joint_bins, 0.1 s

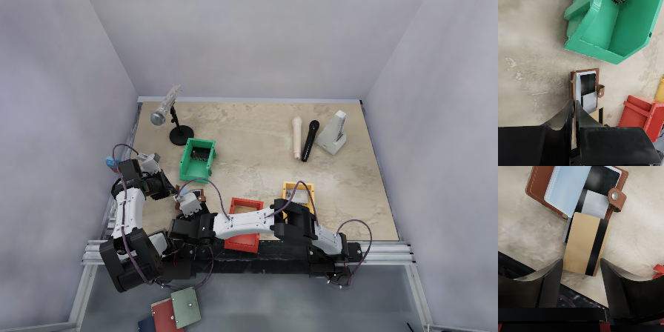R joints 86 128 100 -35 36 46, 103 201 40, 59 32 -74, 51 -86 3, 56. L joints 23 61 33 -38 32 -1, 218 300 76, 53 -35 -77, 12 -87 48, 2. Camera -161 20 962, 48 -1 -87, 0 -100 1

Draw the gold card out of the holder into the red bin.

128 127 129 126 128 128 152 128 128 128 128 128 128 0
